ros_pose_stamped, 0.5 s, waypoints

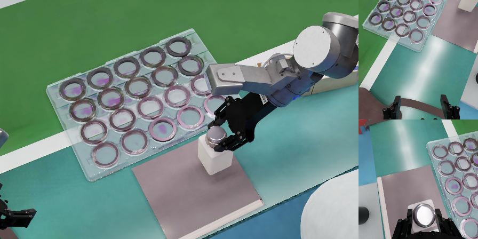R 421 -79 139, 14 59 -79, 97 -23 0, 39. L 436 292 184, 27 -51 -82, -89 -47 0, 70. Camera 12 196 996, 47 -23 -85, -43 -90 0
right_pose: {position: {x: 0.4208, y: -0.0793, z: 0.1390}, orientation: {x: -0.741, y: -0.589, z: -0.252, w: 0.201}}
right_gripper: {position: 0.0393}
left_pose: {position: {x: 0.4357, y: 0.2918, z: 0.1844}, orientation: {x: 0.816, y: -0.493, z: 0.258, w: 0.155}}
left_gripper: {position: 0.0702}

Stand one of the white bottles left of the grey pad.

right_pose: {position: {x: 0.3946, y: 0.0839, z: 0.1239}, orientation: {x: -0.700, y: -0.636, z: -0.240, w: 0.219}}
right_gripper: {position: 0.0320}
left_pose: {position: {x: 0.4354, y: 0.2923, z: 0.1842}, orientation: {x: 0.816, y: -0.493, z: 0.258, w: 0.156}}
